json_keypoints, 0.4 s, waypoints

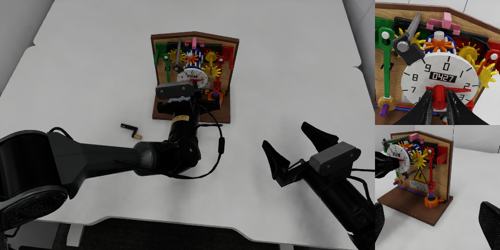R 285 -219 219, 84 51 -17, 52 -85 -1, 90. L 427 -11 179, 97 -2 -24, 3 -98 21, 12. Camera 16 -43 702, 50 5 -87, 10 -99 0
{"right": {"points": [184.2, -280.8, 239.3, 256.6, -172.3, 219.5, 313.7, -266.1, 218.9]}, "left": {"points": [310.4, -8.5, 208.1, 427.2, -27.0, 182.2, 426.2, 4.5, 175.4]}}

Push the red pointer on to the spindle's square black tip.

{"right": {"points": [184.4, -280.9, 239.2, 256.6, -172.2, 219.3, 314.0, -266.2, 218.6]}, "left": {"points": [312.0, -8.9, 209.4, 428.7, -34.9, 183.8, 427.3, 11.9, 174.3]}}
